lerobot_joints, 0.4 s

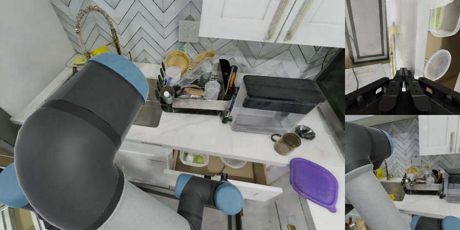R joints -237 -48 109 -159 -67 -182, 523 -382 -69, 40 11 -91, 72 58 38, 1. Camera 227 -385 678, 42 47 -77, 75 -66 0
{"j1.pos": -237.1, "j2.pos": -47.6, "j3.pos": 108.6, "j4.pos": -158.8, "j5.pos": -66.7, "j6.pos": -182.3, "grip.pos": 1}

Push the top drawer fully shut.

{"j1.pos": -236.4, "j2.pos": -45.8, "j3.pos": 107.5, "j4.pos": -158.1, "j5.pos": -61.3, "j6.pos": -181.3, "grip.pos": 0}
